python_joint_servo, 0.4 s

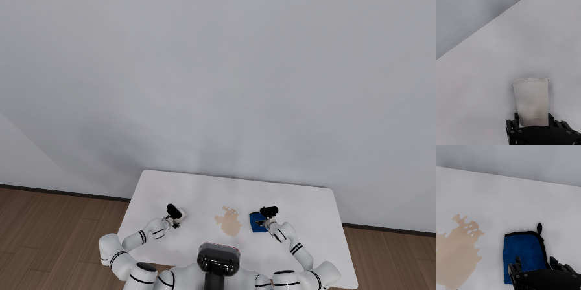R joints 11 86 -119 -100 32 58 33, 372 -281 77, 47 6 -88, 13 -99 0, 59. L joints -25 -82 144 90 -25 -46 -25, 368 267 33, 44 -3 -90, -58 -77 -26, 55. Camera -66 -2 1322, 64 1 -77, 4 -100 2
right.servo_j([0.198, 1.503, -2.075, -1.741, 0.556, 1.016, 0.577])
right.gripper.move(0.059)
left.servo_j([-0.439, -1.429, 2.511, 1.578, -0.440, -0.808, -0.444])
left.gripper.move(0.055)

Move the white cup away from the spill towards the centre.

left.servo_j([-0.439, -1.436, 2.511, 1.576, -0.437, -0.812, -0.445])
left.gripper.move(0.058)
